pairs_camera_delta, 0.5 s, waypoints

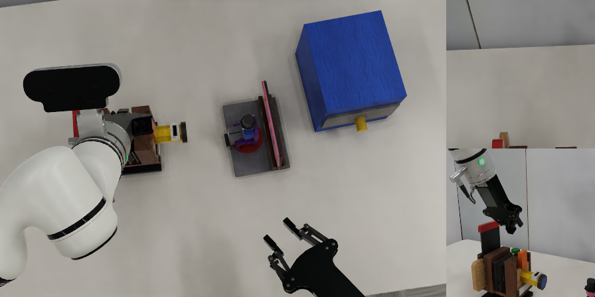R 81 119 746, -64 -65 42, 76 -63 16, 29. L -139 -45 773, -3 -29 96, 100 -6 1, 0. Camera 921, 0 -26 -97

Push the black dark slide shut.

R: position x=+0 y=+0 z=+0 grip=+1 | L: position x=-64 y=-9 z=-64 rotation rx=-31.9 ry=+1.6 rz=-4.0 grip=+31
